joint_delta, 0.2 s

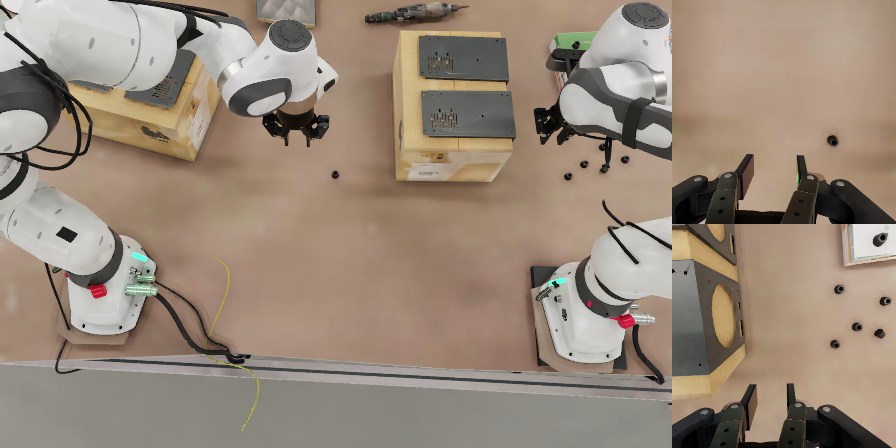R joints 14 -35 5 -165 6 127 15, 288 -418 198, -6 1 -100, 2 -100 -1, 32. L joints -27 6 -28 -137 5 141 -58, 283 126 139, -2 2 -100, 1 -100 -2, 44. Camera -278 22 1205, 33 1 -94, 5 -100 1

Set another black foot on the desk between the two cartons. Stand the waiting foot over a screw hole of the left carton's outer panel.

R460513470455464579452501 L475560504533549528434499
